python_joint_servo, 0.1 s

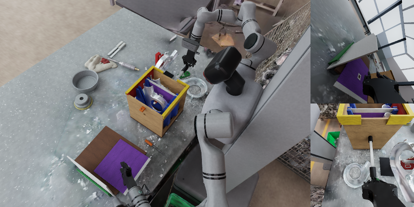R joints 36 59 -115 -87 -84 -82 118, 315 -266 142, 1 26 -97, 100 -4 0, 5. L joints 32 -80 74 66 43 75 -146, 242 442 172, 81 -41 -41, 18 -49 85, 31. Camera -27 595 1090, 31 -46 -83, -83 -56 0
right.servo_j([0.635, 1.033, -2.014, -1.524, -1.466, -1.431, 2.063])
right.gripper.move(0.005)
left.servo_j([0.564, -1.392, 1.292, 1.144, 0.758, 1.313, -2.544])
left.gripper.move(0.031)

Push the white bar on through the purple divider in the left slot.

left.servo_j([0.631, -1.487, 1.274, 1.053, 0.709, 1.398, -2.467])
left.gripper.move(0.030)
